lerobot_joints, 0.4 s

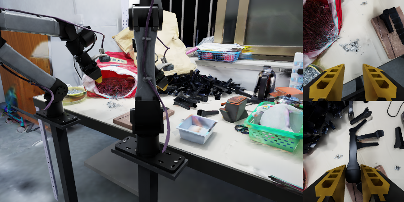R joints 38 112 81 -44 31 57, 382 -41 95, 50 -26 -83, -42 -91 4, 27. L joints -5 46 39 -56 11 18, 193 182 141, 44 -23 -87, -44 -90 1, 35. Camera -377 -501 337, 78 53 -33, 57 -82 0
{"right_j1.pos": 37.8, "right_j2.pos": 111.6, "right_j3.pos": 81.3, "right_j4.pos": -43.8, "right_j5.pos": 31.1, "right_j6.pos": 57.3, "right_grip.pos": 29, "left_j1.pos": -5.2, "left_j2.pos": 45.8, "left_j3.pos": 39.4, "left_j4.pos": -55.8, "left_j5.pos": 10.8, "left_j6.pos": 18.4, "left_grip.pos": 38}

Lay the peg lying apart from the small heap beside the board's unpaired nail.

{"right_j1.pos": 51.4, "right_j2.pos": 80.9, "right_j3.pos": 50.3, "right_j4.pos": -44.1, "right_j5.pos": 31.6, "right_j6.pos": 59.2, "right_grip.pos": 1, "left_j1.pos": -5.2, "left_j2.pos": 45.8, "left_j3.pos": 39.4, "left_j4.pos": -55.8, "left_j5.pos": 10.7, "left_j6.pos": 18.4, "left_grip.pos": 39}
